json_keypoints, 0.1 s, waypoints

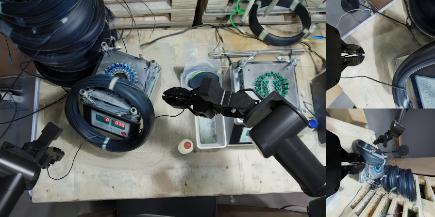R 402 -1 323, 27 82 -51, 95 -32 0, 6. L 249 429 47, 10 -7 -99, -59 -81 0, 5. Camera 197 16 1097, 21 0 -98, -2 -100 0
{"right": {"points": [369.2, -99.0, 384.0, 389.7, 3.2, 323.2, 413.9, -4.8, 323.2]}, "left": {"points": [236.8, 437.4, 166.0, 241.6, 418.8, 46.9, 256.5, 439.3, 47.0]}}

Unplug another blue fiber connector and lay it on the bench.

{"right": {"points": [369.1, -98.3, 384.6, 391.8, 2.8, 323.2, 410.8, -3.5, 323.2]}, "left": {"points": [236.9, 437.0, 165.2, 234.1, 408.4, 46.0, 263.6, 448.9, 46.2]}}
